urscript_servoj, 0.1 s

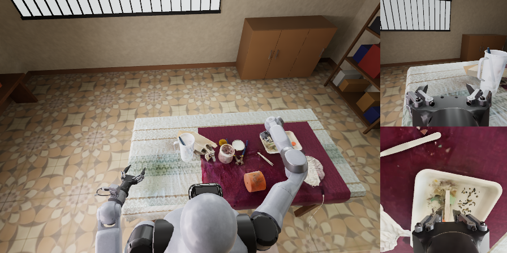R joints -154 -45 100 39 -16 14 -67, 622 -626 23, 13 -41 -90, 96 29 0, 25. L joints 100 -62 -72 -135 -41 35 22, 413 324 191, 91 -28 -29, -28 -96 4, 90. Camera -116 49 1173, 63 -4 -77, -7 -100 -1
servoj([-2.6906, -0.7918, 1.7493, 0.6855, -0.2873, 0.2363, -1.1698]) # right
rq_move(185) # right
servoj([1.7470, -1.0868, -1.2579, -2.3510, -0.7152, 0.6098, 0.3924]) # left
rq_move(0) # left

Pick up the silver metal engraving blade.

servoj([-2.6937, -0.8055, 1.7104, 0.6720, -0.2667, 0.2286, -1.1486]) # right
rq_move(187) # right
